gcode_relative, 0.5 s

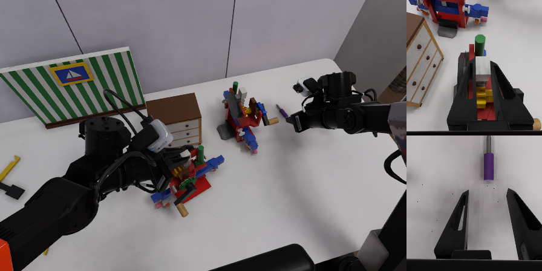R 424 -345 38, 61 12 -78, 19 -98 -1, 38. L 315 0 169, 27 -83 -49, -95 -31 0, 14. Camera 58 25 663, 51 -13 -85, -26 -97 0

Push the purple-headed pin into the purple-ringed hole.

T1 G91 G1 X5.5 Y0.2 Z-6.1 A0.0 B-0.5 C0.1 S30.4
T2 G91 G1 X0.0 Y0.0 Z0.0 A0.0 B0.0 C0.0 S0.0
